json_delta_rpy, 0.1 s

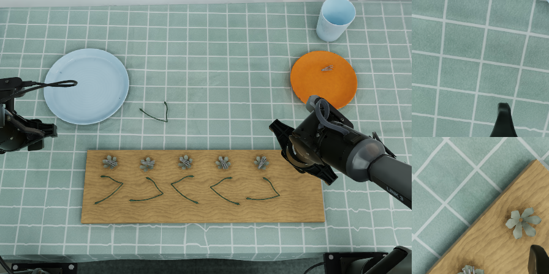R 225 -193 78, 14 -16 -98, -76 -66 0, 5. L 261 315 102, 13 1 -99, 8 -100 0, 38. Camera -2 10 847, 34 -3 -94, -3 -100 2

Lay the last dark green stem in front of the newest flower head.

{"right": {"position": {"x": 13.4, "y": -5.2, "z": 0.2}, "rotation": {"roll": -0.4, "pitch": -0.1, "yaw": -1.4}, "grip": 0.18}, "left": {"position": {"x": 4.7, "y": -15.0, "z": -2.0}, "rotation": {"roll": 0.0, "pitch": 0.1, "yaw": -0.4}, "grip": 0.22}}
